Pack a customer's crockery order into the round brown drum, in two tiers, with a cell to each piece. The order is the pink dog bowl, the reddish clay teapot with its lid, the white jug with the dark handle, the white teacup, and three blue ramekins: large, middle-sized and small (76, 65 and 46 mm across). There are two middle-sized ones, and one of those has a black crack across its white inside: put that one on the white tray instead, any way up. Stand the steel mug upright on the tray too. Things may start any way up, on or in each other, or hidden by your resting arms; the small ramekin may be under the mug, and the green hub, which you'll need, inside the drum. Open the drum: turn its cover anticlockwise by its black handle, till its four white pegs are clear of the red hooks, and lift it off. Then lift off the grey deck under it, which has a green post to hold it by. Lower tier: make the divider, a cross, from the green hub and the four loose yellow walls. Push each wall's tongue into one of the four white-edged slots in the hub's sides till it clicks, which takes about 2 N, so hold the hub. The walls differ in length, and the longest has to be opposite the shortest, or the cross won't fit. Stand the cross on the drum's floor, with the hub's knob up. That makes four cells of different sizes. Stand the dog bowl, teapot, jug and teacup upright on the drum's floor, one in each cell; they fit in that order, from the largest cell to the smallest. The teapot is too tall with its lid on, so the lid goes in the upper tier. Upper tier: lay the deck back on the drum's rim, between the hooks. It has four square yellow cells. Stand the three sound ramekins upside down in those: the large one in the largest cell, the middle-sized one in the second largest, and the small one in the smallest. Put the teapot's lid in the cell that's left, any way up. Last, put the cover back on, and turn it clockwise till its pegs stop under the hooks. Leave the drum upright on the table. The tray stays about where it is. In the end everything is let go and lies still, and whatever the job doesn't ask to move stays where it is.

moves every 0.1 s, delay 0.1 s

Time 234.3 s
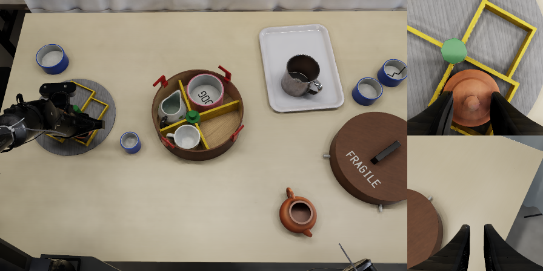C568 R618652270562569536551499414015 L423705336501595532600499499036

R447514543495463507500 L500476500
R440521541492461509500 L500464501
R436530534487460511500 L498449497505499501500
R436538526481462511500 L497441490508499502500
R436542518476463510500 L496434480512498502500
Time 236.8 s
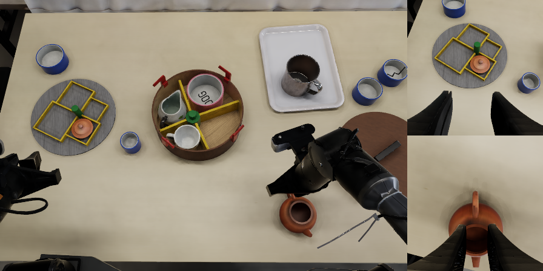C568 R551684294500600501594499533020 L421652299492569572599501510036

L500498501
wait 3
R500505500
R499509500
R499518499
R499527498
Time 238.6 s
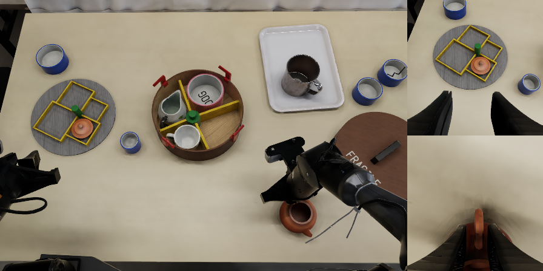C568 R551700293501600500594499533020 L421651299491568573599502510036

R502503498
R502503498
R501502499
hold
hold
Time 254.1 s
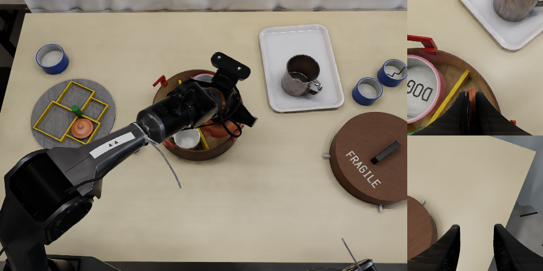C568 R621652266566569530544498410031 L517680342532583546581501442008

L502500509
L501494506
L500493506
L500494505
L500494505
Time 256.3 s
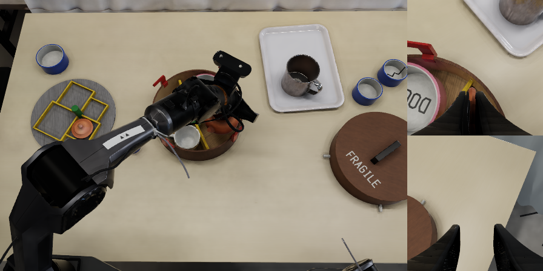C568 R621652266566569530544498410031 L518685346533582546582499443008

L499514497
L498514497
L499513497
L499514498
L499515498
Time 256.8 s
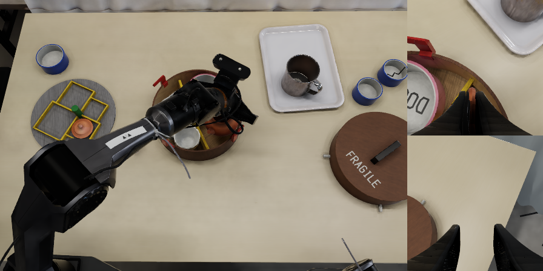C568 R621652266566569530544498410031 L518687346533582546582499443008

L499515497
L498515497
L498515497
L499514497
L499515497
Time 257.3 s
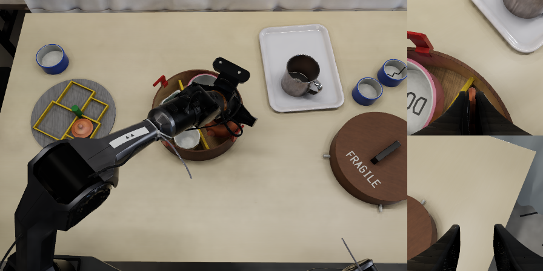C568 R621652266566569530544498410031 L518690346533582546582499443008

L499515497
L499515497
L499515497
L499515497
L498514497
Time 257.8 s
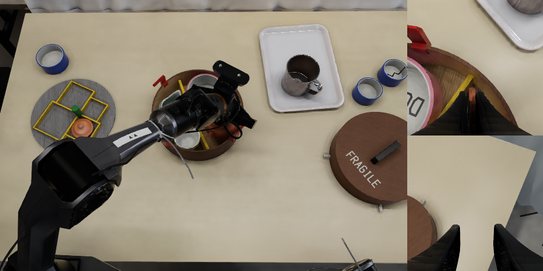C568 R621652266566569530544498410031 L518694346533582547582499443008

L498515496
L499515496
L499514497
L499513497
L499512496
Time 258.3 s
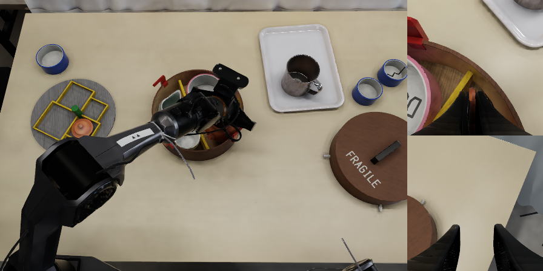C568 R621652266566569530544498410031 L518697346533582547582499443008

L499510496
L498509496
L498508496
L499507496
L499507496
L499507496
L499506496
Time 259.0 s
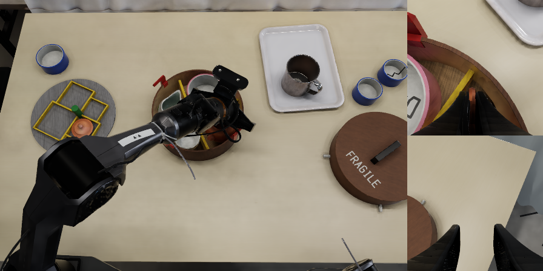C568 R621652266566569530544498410031 L518698346533582547582499443008

L500504497
L501502498
hold
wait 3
R502493506501498499500 L499500500500500500514
R505485513501496498500 L499500500500500500507
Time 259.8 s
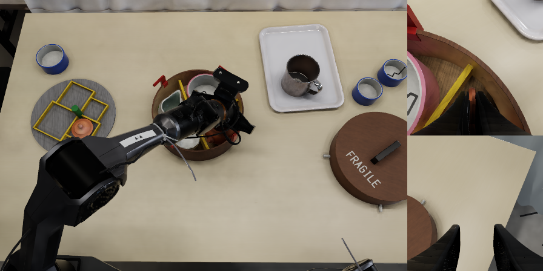C568 R621651267566569531544498410031 L518699346532583546582500443009

R511474530502491498490 L500493500
R517466543502488498490 L499487500
R520473557501486501494 L498474500
R521484566499485503500 L498463500
R518504570495485507500 L486457498499498501500
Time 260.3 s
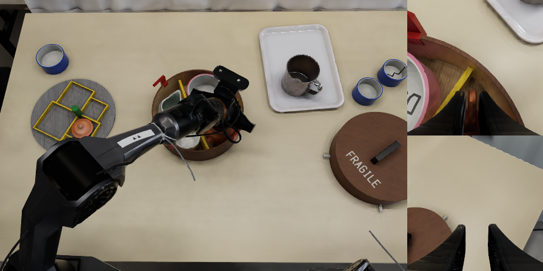C568 R627642282560569541557500418021 L518696346532583546582500443015

R516516570493486508500 L474457496498497501500
R512527568491488509500 L453461491498495502500
R510533567491489508500 L435465487497492502500
R508534566492490507500 L424467482497490502500
R507535566493490506500 L422467479498490502500
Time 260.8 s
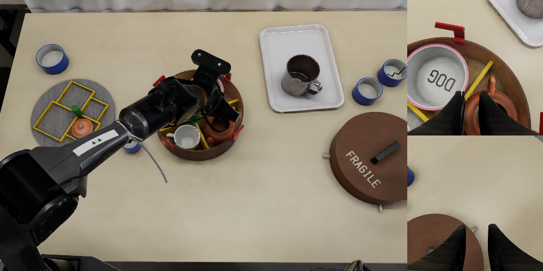C568 R633652311541581542571500430021 L504678343529583548585500448015

R505535566494491504500 L424466475500490500500
R503535566495492503500 L425465473501490499500
R501534566496492502500 L427465470503489498500
R500534566497492501500 L428464469504488498500
R498533567499492500500 L430464466506487497500
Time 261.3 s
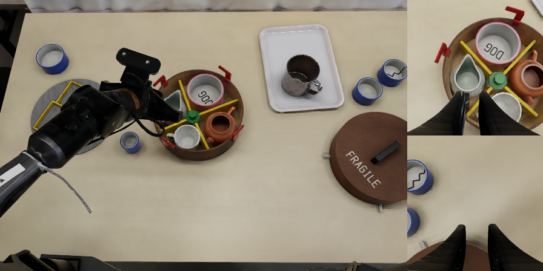C568 R636668339530587539579500439021 L474661334523580556592500461015

R496533567500493500500 L431464465507487497500
R494531566501493499500 L432467461509486497500
R493529564502494499500 L433469459510485497500
R493522550503495498500 L434480454509483498500
R495515537503496498500 L434488450507481500500
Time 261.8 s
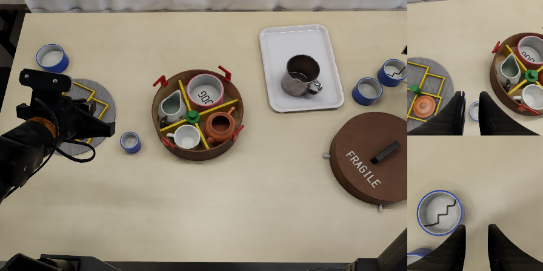C568 R634684366525588541585500447021 L446645321515569571598499481015

R497505520502498499500 L440509448502480501500
R501498509 L446525448497480502500
R501495503 L462532459494485501500
R501495501 L476530469493489500500
R501496500 L490520483494495499500
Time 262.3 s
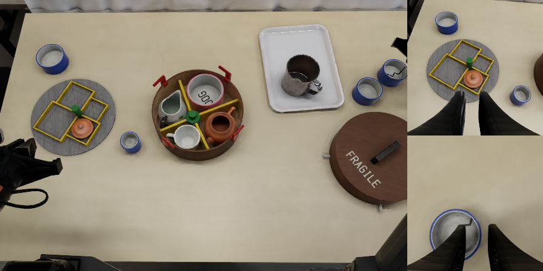C568 R633687373524587543586501450021 L423647302493565576600502507015

R500497499 L497511491496498499500
R500497499 L500506496
R500498499 L501504497
R500498499 L501504497
R500498499 L501504497
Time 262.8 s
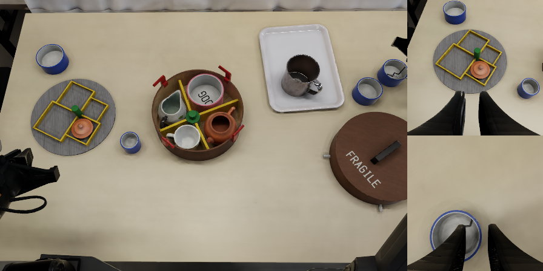C568 R633687373525587543586501450021 L421650300491567574599502510015

R500498499 L501504498
R500498499 L501503498
R500498499
hold
hold
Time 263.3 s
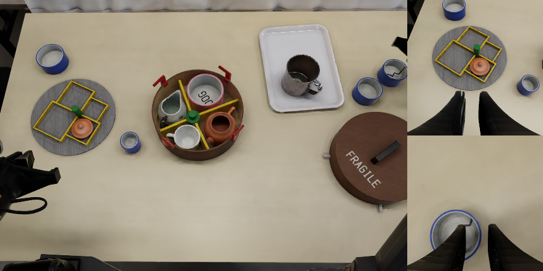C568 R633687373525587543586501450021 L421651299492568573599501510015

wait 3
R500506499
R500510499
R501520499
R502527500
R502533501
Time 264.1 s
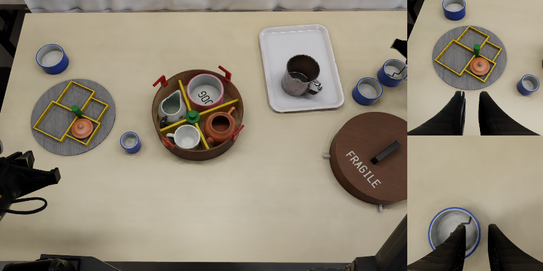C568 R633689373525587543586500450021 L421651299492568573599501510015

R501538500
R501535500
R501530501
R501521502
R501515502
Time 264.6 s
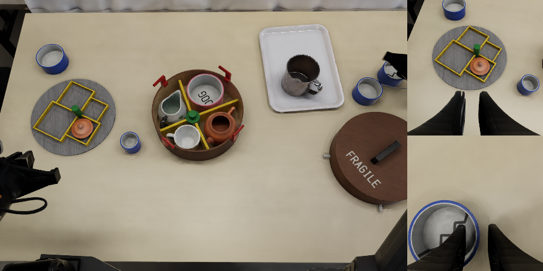C568 R633700372525587543586500449021 L421651299492568573599501510015

R500510501
R500507501
R500507501
R500506501
R500506501
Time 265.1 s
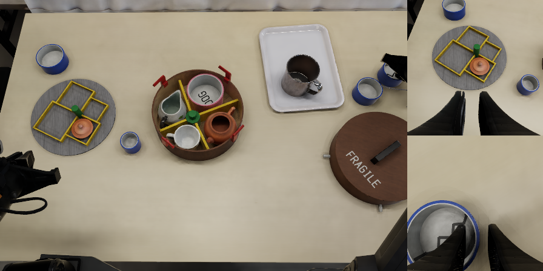C568 R633702372525587543586500449021 L421651299492568573599501510015

R500505500
R500503500
hold
hold
hold
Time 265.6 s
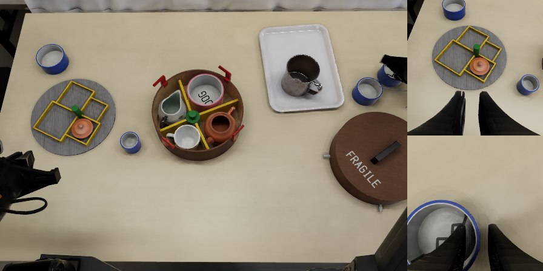C568 R633703373525587543586500449021 L421651299492568573599501510015

R500500500499500500488
R500500500499500500488
R500500500499500500494
hold
hold
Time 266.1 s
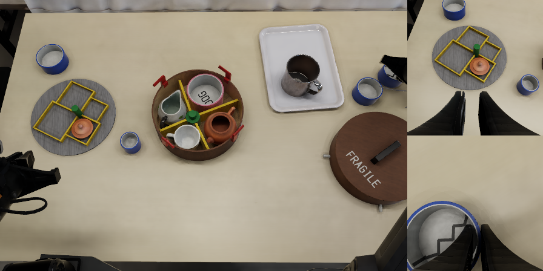C568 R633703372525587543586500449008 L421651299492568573599501510015

hold
R500499500500500500492
R499500500500500500492
R500500500500500500494
R500500500500500500494
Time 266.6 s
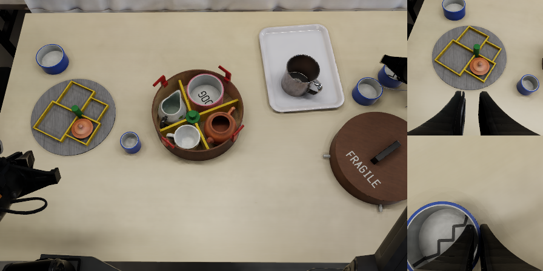C568 R633703372525587543586500449007 L421651299492568573599501510015

R500500500500499500494
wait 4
R500494500
R500488500
R497478503
R494468506502499499494
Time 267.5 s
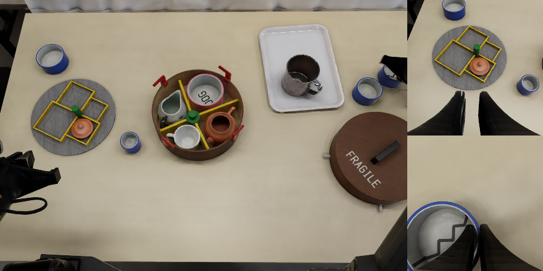C568 R633703372524588542587499450007 L421651299492568573599501510015

R480463520504495499494
R467463532506492498494
R451468541506488498494
R441474542506487499494
R436485538504486499494
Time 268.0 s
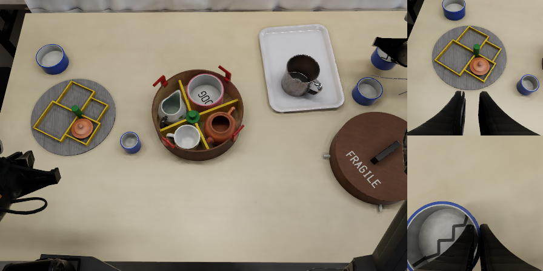C568 R623692382522585547591500458007 L421651299492568573599501510015

R434492534502486500494
R432500528500486500494
R430504522499486501494
R431510516498486501494
R432513511497487501494
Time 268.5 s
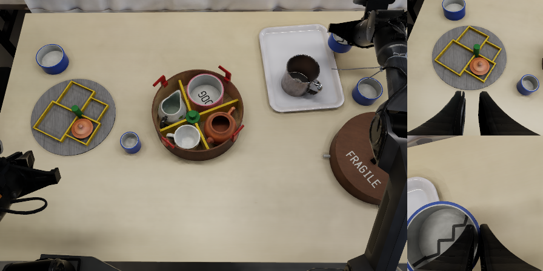C568 R596692394512585551598499478007 L421651299492568573599501510015

R446511507497490500494
R460508504498493500494
R479501502500496500494
R493497502
R500494503
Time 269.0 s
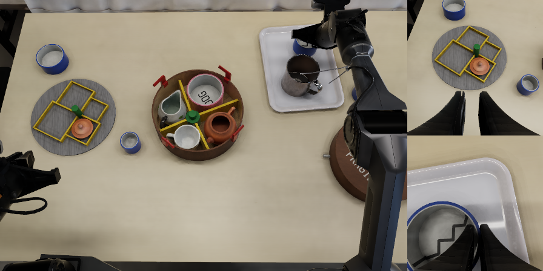C568 R577697396505588548600499491007 L421651299492568573599501510015

R500494503
R500494503
R501494503
R500495503
R501495502
R501495502
R501496502
R501496502
R501497502
R501497501
R500498501
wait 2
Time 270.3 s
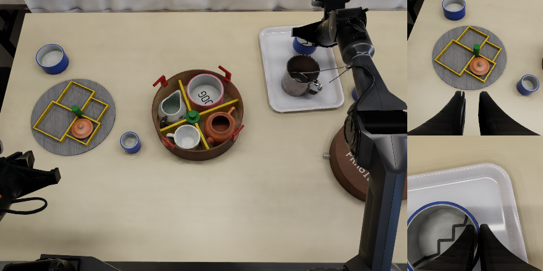C568 R577696397505587549600499491007 L421651299492568573599501510015

hold
R501503500500500501494
R501504501502500501494
R501508501
R501512500
R500513499501500500494
R500513499
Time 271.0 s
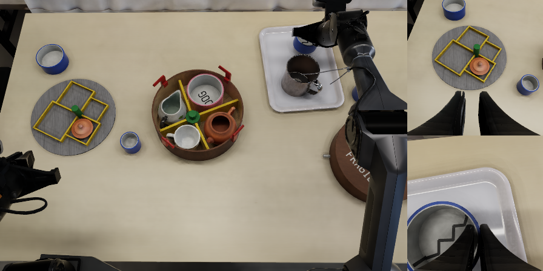C568 R577697398505585552600500491007 L421651299492568573599501510015

R500514498
R500513498
R500514498
R500513497
R500513497
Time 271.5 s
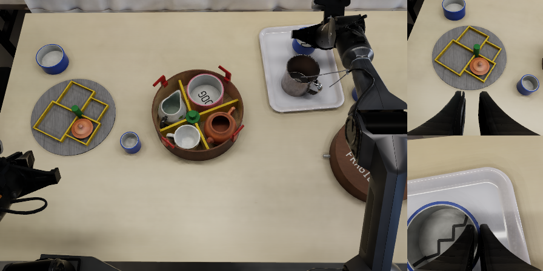C568 R577699398504584554600501491007 L421651299492568573599501510015

R500513496
R500512496
R500512496
R500511496
R500511496
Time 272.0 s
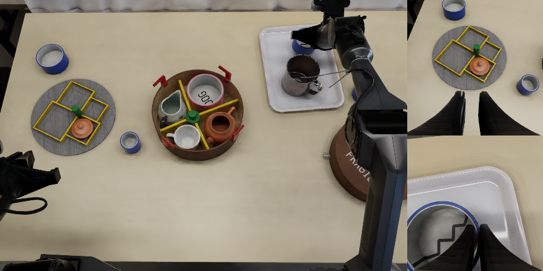C568 R577699398504584554600501491007 L421651299492568573599501510015

R500509497
R500506498
R500502499
hold
hold
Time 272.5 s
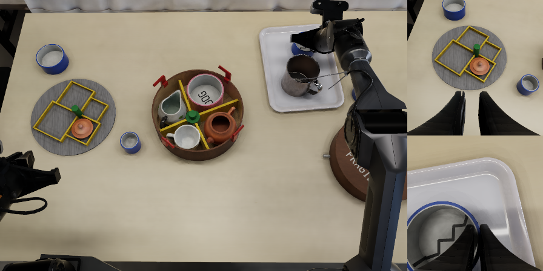C568 R577702397504585552600501491007 L421651299492568573599501510015

hold
R500500500500500500523 L499500508498499499500
R500499500500500500523 L498501516496498498500
R500493500500500500516 L496507535491495496528
R500486500 L494512551488493495528
R500474498 L494522563486491495517
R500463496 L495530567485491495500
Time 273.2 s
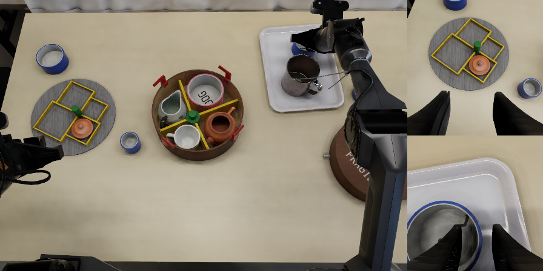C568 R577701397505585552600500491028 L420655310492577563599498516041

R502455483498500500500 L498542566485491496500
R503452470497500500500 L499550564485491496500
R505453450495500500500 L501557557486492497500
R507456437494500500500 L503560552488492498500
R507457430495500500500 L503550538491494499500
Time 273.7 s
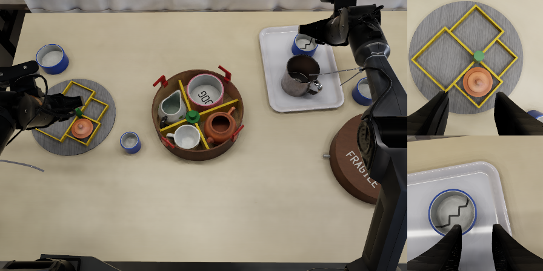C568 R578682387505586551600499490028 L420676334490591540596498528042

R507455429497500500500 L502538528494496500500
R506454429500500500500 L501519516498498500500
R506454430502500500500 L500507510
R505455430504500500500 L500501507
R504456430505500500500 L500499506
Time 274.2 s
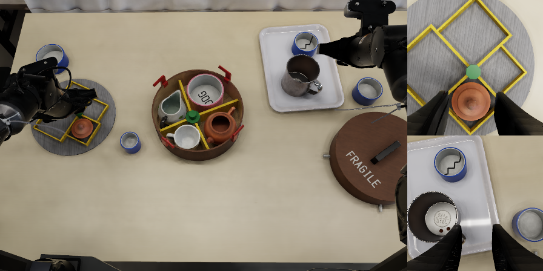C568 R580662359506585552599499490028 L421689341489594532594500533042

R503457429508500500500 L500500505
R503459428509500500500 L500500504
R503464426511500500500 L499500503
R502469424512500499500 L499500502
R501486422510500499500
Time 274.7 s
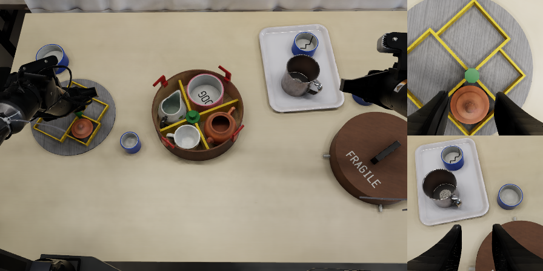C568 R581642330508576565599499489028 L421689342489594533594500533042

R501501422508500499500
R500526429503500499500
R499542436498500499500
R499544454495500500500
R499537468495500500500
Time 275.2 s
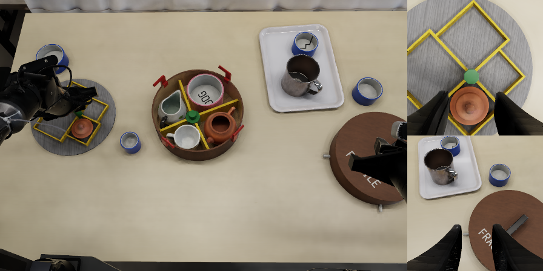C568 R581646301510568573599498488028 L421689342488594533594500533042

R498522483496500500500
R498511492
R499505497
R499504498
R499504498
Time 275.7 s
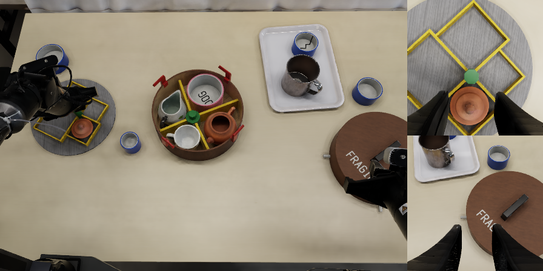C568 R581652295511569571599497487028 L421689342488594533594500533042

R499504498
R499503498
R499503498
R499502499
hold
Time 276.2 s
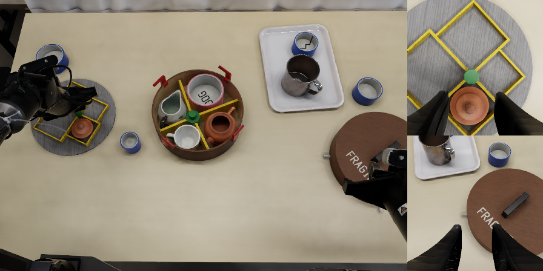C568 R581653295510570570599497488028 L421689342488594533594500533042

hold
hold
L499504501
L498508502
L497517505
L496524506
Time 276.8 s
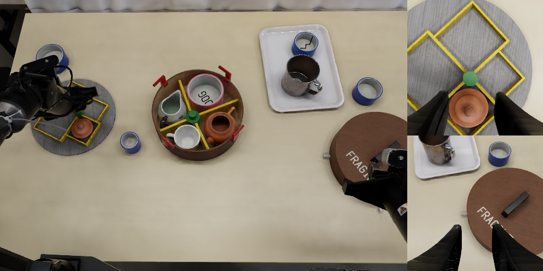C568 R581653295510571570599497488028 L421690343489594533594500533042

L495530506
L495532505
L496528505
L497523505
L497516503
